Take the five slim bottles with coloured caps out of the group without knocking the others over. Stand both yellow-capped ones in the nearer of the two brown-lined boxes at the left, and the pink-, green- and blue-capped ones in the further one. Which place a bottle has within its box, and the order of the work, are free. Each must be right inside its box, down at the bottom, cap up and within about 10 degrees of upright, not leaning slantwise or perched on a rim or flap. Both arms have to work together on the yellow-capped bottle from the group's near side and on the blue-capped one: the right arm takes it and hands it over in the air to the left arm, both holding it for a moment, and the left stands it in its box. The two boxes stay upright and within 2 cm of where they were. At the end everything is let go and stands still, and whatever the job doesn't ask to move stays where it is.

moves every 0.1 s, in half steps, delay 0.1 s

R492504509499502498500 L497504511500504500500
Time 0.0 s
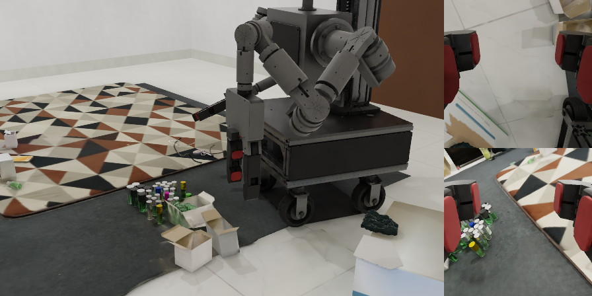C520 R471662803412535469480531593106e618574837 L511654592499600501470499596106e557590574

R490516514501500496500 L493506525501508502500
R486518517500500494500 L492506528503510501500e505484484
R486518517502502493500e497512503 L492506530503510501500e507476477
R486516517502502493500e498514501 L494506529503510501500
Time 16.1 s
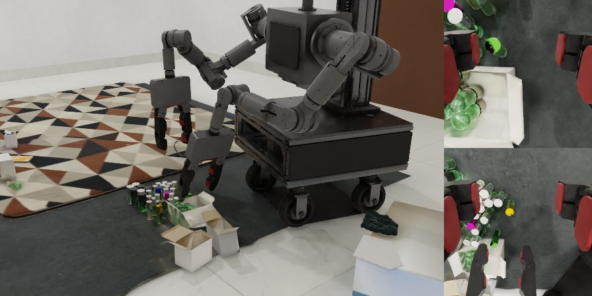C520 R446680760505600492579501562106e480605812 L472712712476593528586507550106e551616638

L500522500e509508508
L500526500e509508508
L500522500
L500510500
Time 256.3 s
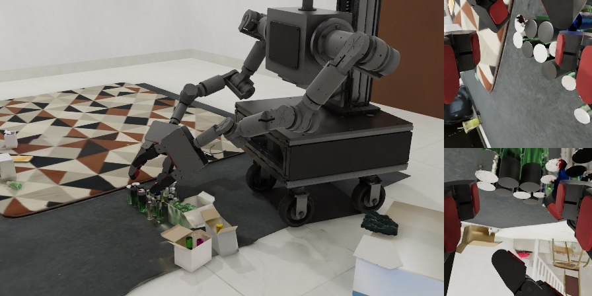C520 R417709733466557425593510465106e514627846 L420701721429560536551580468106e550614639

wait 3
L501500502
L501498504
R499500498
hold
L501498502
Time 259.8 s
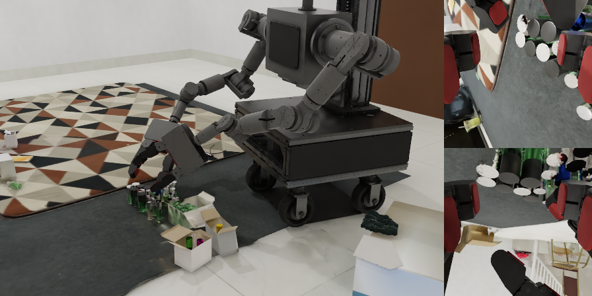C520 R417707733466558426593511466106e514626847 L420699721429561535552579467106e550614639

R499496498 L499494503
hold
hold
hold
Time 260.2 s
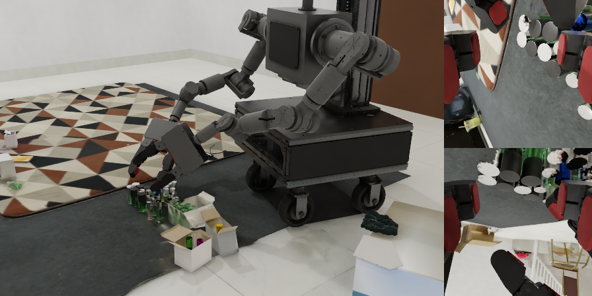C520 R417706733466558426593511466106e514626848 L420699721429561535552579467106e550614639

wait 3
L501498504
R501498502 L501498502
R501498504
R501498504 L499496503
R503498503497502499500 L497496499
L499498496
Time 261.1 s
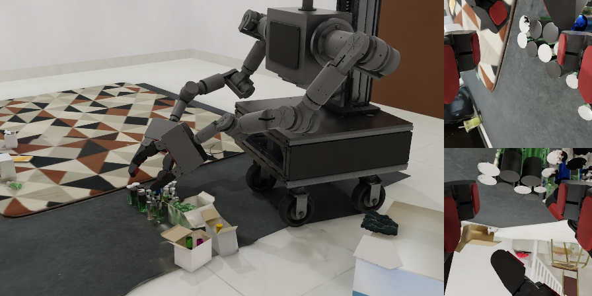C520 R417706734466557426593511466106e514626848 L420698722429561535552579468106e550615639

R501500502496502501500 L499498496e509510503
L499498496e510510505
R502498499496502499500 L499500496
hold
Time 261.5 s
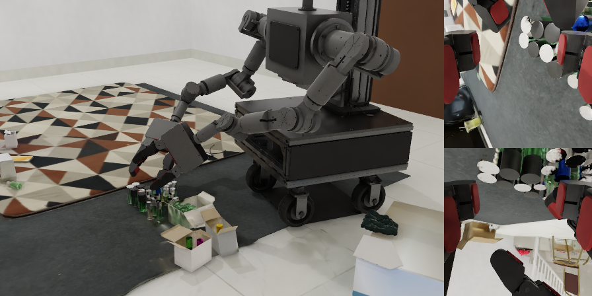C520 R417705734465555424593511464106e516626848 L420697722429561536552579468106e551616639

R501500502494502502500
R501500502490502503500 L500500500
R501502504490502501500 L499502498
R501502504492502502500 L499502496
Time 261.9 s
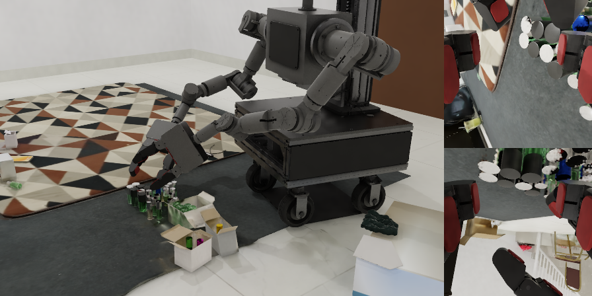C520 R417706734463552423592510463106e518627848 L420697722429560536552580468106e551616639

R503502503494502502500 L497502497
R503502501494502500500 L499502496
hold
hold
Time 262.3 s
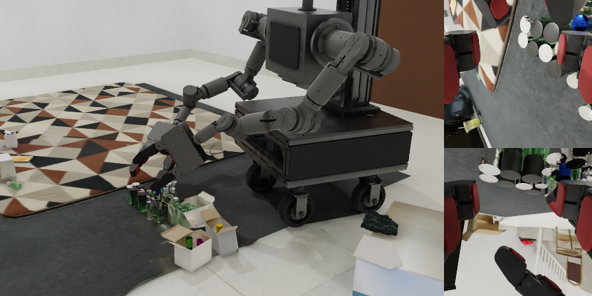C520 R417706735462548421592510462106e519629847 L420698721429560536552580469106e551616639

hold
hold
hold
hold
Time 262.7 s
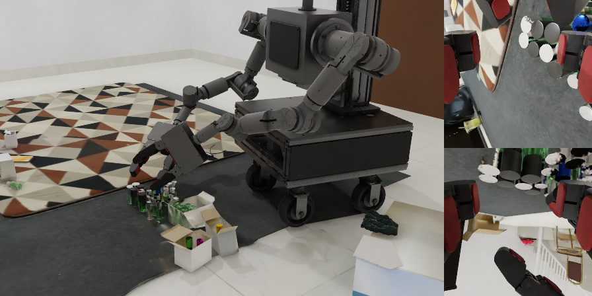C520 R418706735462548421592509462106e520629847 L420698721429560536552580469106e551616639

hold
hold
R500502500 L497500499
R500504500 L497502497
R500504500 L499502496
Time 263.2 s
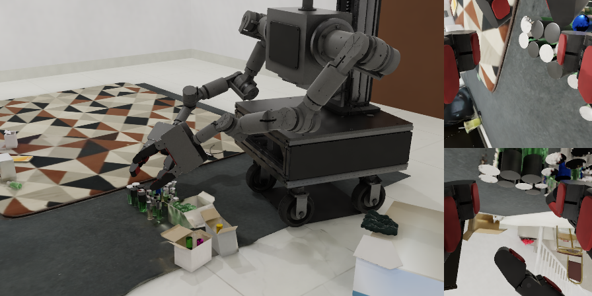C520 R417706735462548421592509461106e520629846 L419698721429560536552580469106e551616639

L499502498
R500504500 L499502496
R500504500 L497502499
R500504500 L497504499
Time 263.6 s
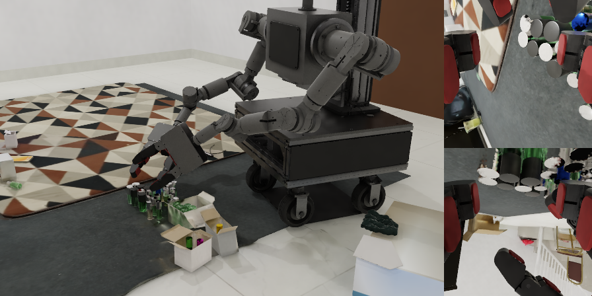C520 R418707735462548421592509461106e520629846 L419698721429560536552580468106e551616639

R499504498 L499504496
L499502498
R500502500 L500504500
R498502501 L500504500
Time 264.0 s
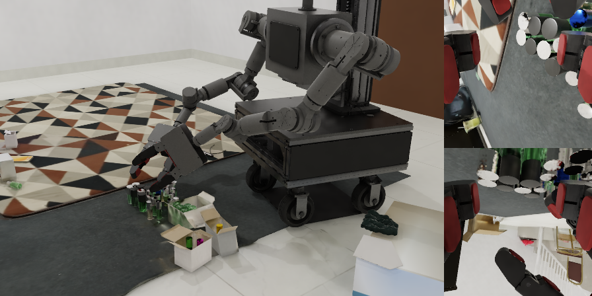C520 R418708735462548421592509461106e520629846 L419699720429561536552579468106e551616639

R500504500 L499506498
L498504501
hold
hold
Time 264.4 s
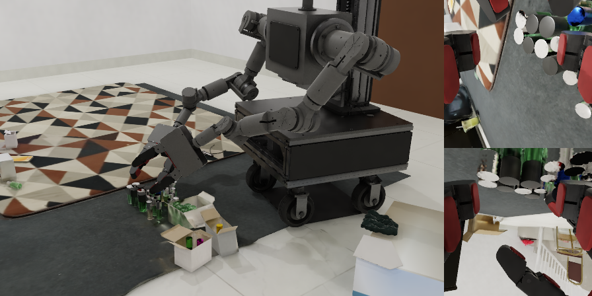C520 R418709735462548421592509462106e520629845 L419701719429561536552579469106e551615639

hold
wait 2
R497502499 L501500502
R497504497
hold
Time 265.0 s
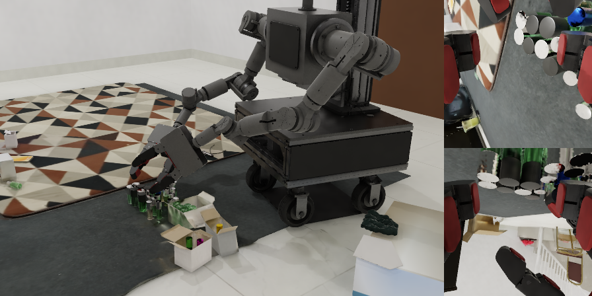C520 R417709735462548421592509462106e519629845 L419700720429561536552579469106e551615639

L501502504
R499502498 L502502506
hold
hold
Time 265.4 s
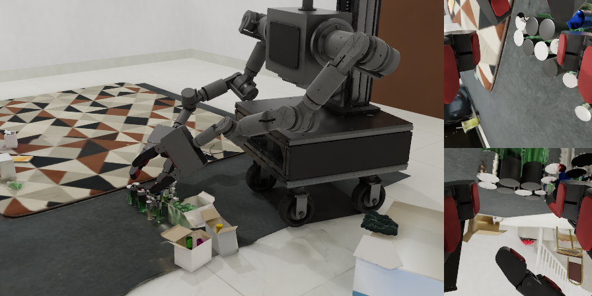C520 R417709735462548421592509461106e519630844 L419701720429561536552579469106e550615639

hold
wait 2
L501502502
L499502504
L499502504
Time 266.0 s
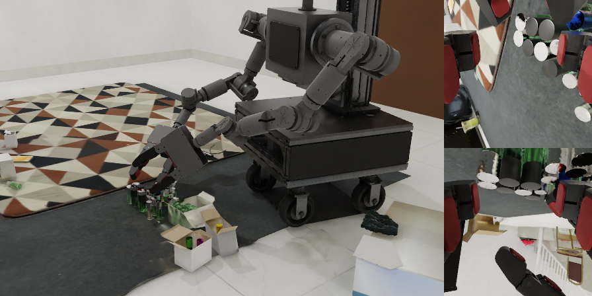C520 R417709734462548421592509461106e519630844 L419701721429561536552579469106e550614639

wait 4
R499500498 L501500502
L501500504
L501500504
R497500499 L501500504
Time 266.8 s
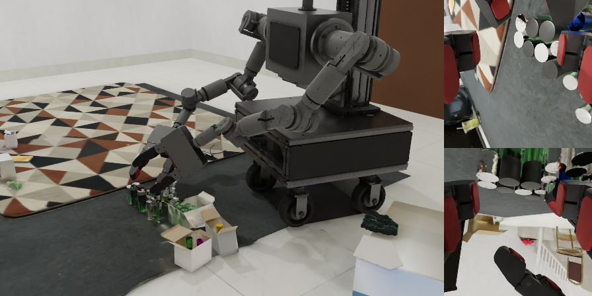C520 R417709734462548421592509461106e519630844 L419701721429560536552580469106e549614639

L501500504
L501500504
R499500498 L501500504
L501500504
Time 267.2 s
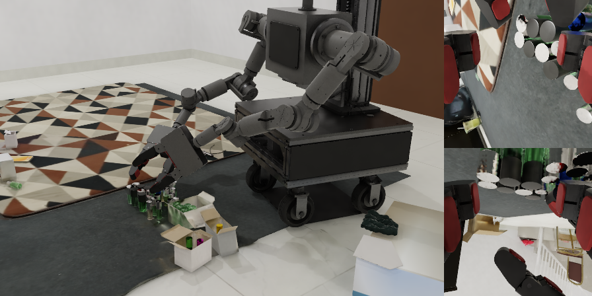C520 R417709734462548421592509461106e519630844 L419701721429560536551580468106e549614639

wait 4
R499500498 L501500502
L501500502
L501500504
L501500504
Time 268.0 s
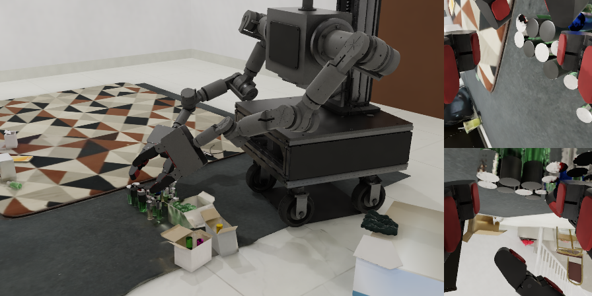C520 R417709734462548421592509462106e519630844 L419701721429560536551580468106e550614639

hold
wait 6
R497498499 L501498502
R499496498 L501496504
R500496500 L499496504
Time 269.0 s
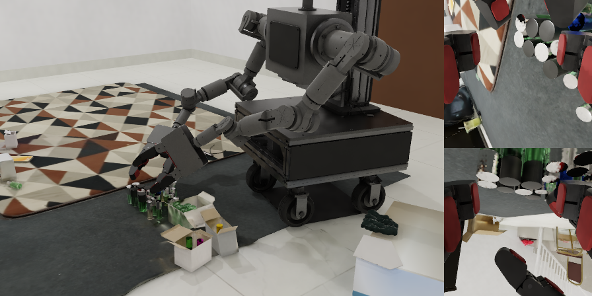C520 R417709734462548421592509462106e519630844 L419701721429561535551579467106e550614639

R498496501 L499496503
L499496503
hold
hold
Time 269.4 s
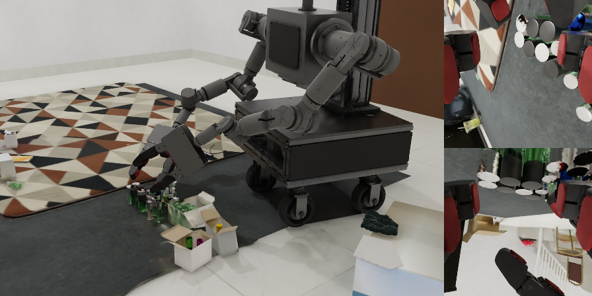C520 R417709734462548421592509462106e519629844 L420700721429561535551579467106e550614639

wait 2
R499496498 L501494504
R499490498 L501490504
R497488499 L501488504
R498488501 L501486502
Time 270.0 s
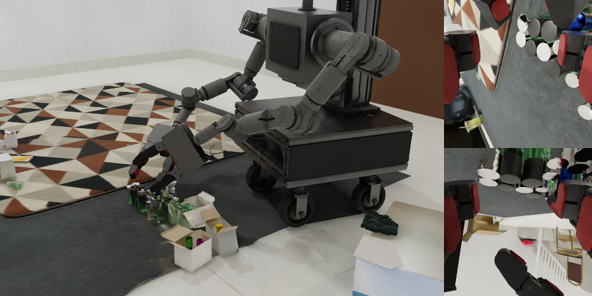C520 R417708734462548421592509462106e519629845 L420699721429561535551579467106e550614639

R500492500 L501492502
Le507506502
Le508506504
hold
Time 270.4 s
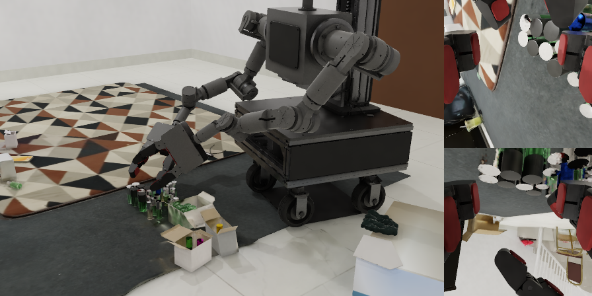C520 R417707734462548421592509462106e519629846 L420698721429561535551579467106e550615639

hold
hold
R499492498 L501490502
R499486498 L501482502
R497482499 L501482502
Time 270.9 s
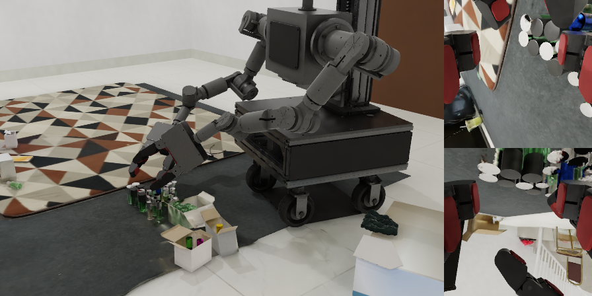C520 R417706734462548421592509462106e519629846 L420697721429561535551579467106e551615639

R499482498 L501482502e514514506
R499482498 L501480502e519516509
R498482501 L501482502
R498482501 L501482502
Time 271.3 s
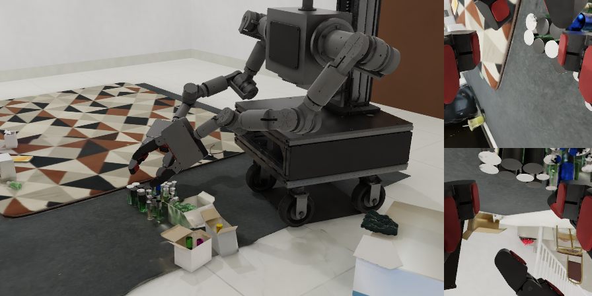C520 R417702734462548421592509462106e519628848 L420693721429561534551579466106e552616639

R499482498 L501480502
R499488498 L501488502e509508503
Le511508507
hold
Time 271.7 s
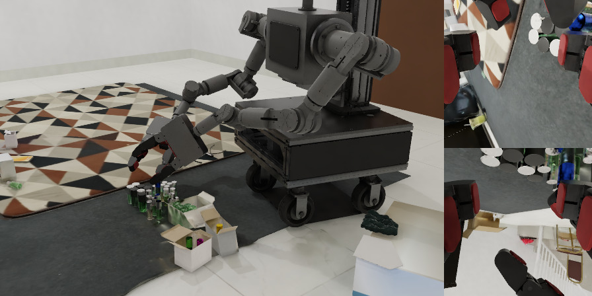C520 R417699734462548421592510462106e519627849 L420690721429561534551579466106e552617639

hold
hold
R500490500 L501490502
R499482498 L499478503
R499478498 L498476501
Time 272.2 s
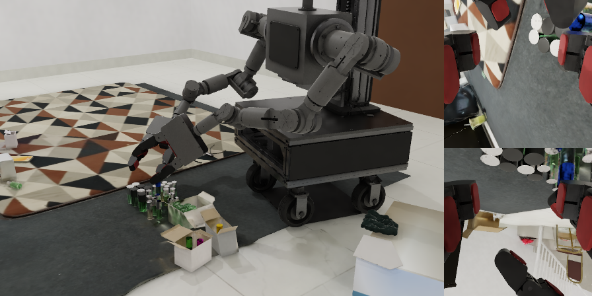C520 R417698734462549421592510462106e519627850 L420689721429561534551579466106e552617639

R500476500 L500476500e508506504
R498476501 L501476502e510508505
R497476499 L501476502
R499478498 L501476502
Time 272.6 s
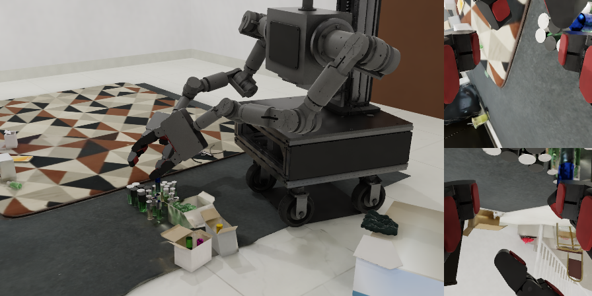C520 R417693733462548421592509462106e519626852 L419684721429561535551579467106e552617639

R500476500 L501476502
R500476500 L501476502
R499478498 L501476502e503504503
R499486498 L501486502e506504505
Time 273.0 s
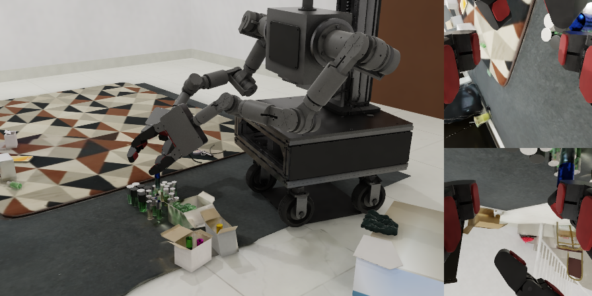C520 R416688733462548421592510462106e518625854 L419679721429561534551579467106e552616638

R500496500 L501496502
hold
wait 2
R497500490 L498498494
R493498485 L495496489
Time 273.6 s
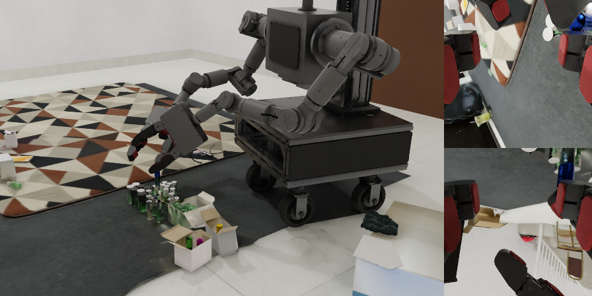C520 R416688733462548421592509462106e518624854 L419678720429561535551579466106e552617639

R493498483 L494498487
R493498485 L495496489
R495498485 L495498489
R496498487 L495498491
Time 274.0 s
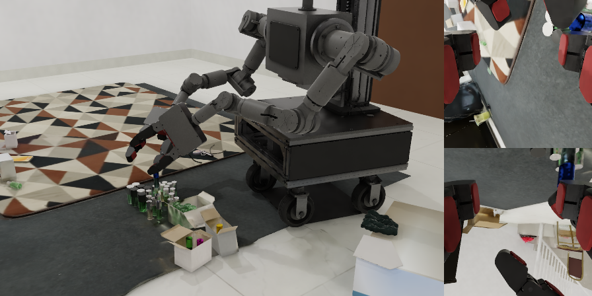C520 R415687730462549421592509462106e516625852 L418678717429561534552579467106e552617637

R495498489 L498498492e506506498
R496498489 L498498492e508506500
R496498489 L498498492
R495498491 L496498495
